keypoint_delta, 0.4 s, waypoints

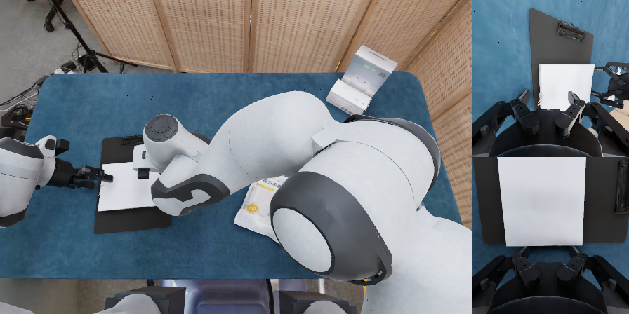R -199 824 263, -14 99 -2, -8 1 100, 85. L -412 802 242, 51 86 5, 86 -51 7, 85. Camera 837, 0 93 38, 100 0 0

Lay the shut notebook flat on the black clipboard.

R501497500502499505499499495 L500500499503499502495503500
